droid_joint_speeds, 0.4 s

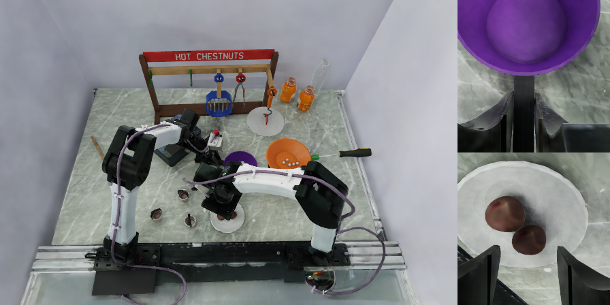R joints 63 105 71 -48 -1 -1, 145 -19 48, 5 11 -99, 90 -44 0, 46. L joints -24 123 79 -30 58 70, 339 18 42, -20 -85 -50, -97 23 0, 16. Camera -175 17 953, 52 -4 -85, -2 -100 3

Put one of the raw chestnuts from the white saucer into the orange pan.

[0.00, 0.05, -0.05, 0.06, 0.01, -0.01, 0.48, 0.00, 0.00, 0.00, 0.00, 0.00, 0.00, 1.00]
